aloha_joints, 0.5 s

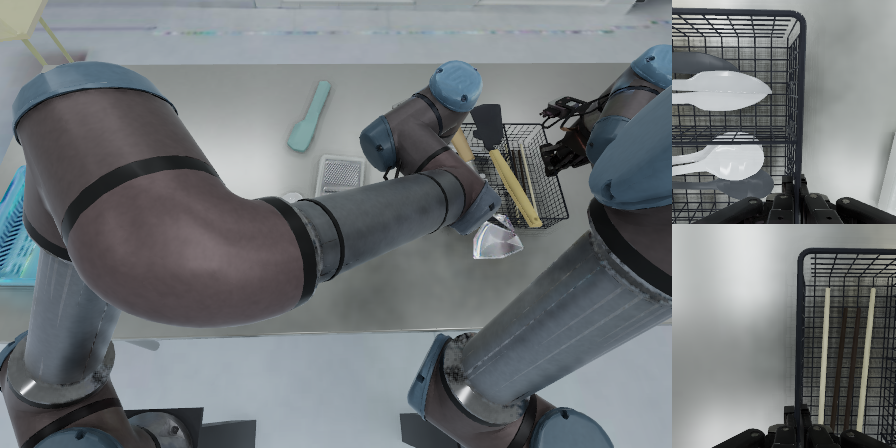R joints 54 -72 111 -134 -87 -33, 534 -518 70, 10 -1 -100, 5 100 0, 6. L joints 34 -52 82 -126 -81 -52, 550 -205 60, 20 0 -98, 5 100 1, 6. Camera 67 -4 764, 44 -3 -90, -4 -100 2
[0.591, -0.904, 1.435, -2.208, -1.413, -0.914, 0.06, 0.938, -1.250, 1.944, -2.336, -1.521, -0.573, 0.07]

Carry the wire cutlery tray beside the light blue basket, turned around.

[0.590, -0.930, 1.416, -2.168, -1.414, -0.913, 0.00, 0.938, -1.282, 1.923, -2.288, -1.519, -0.574, 0.00]
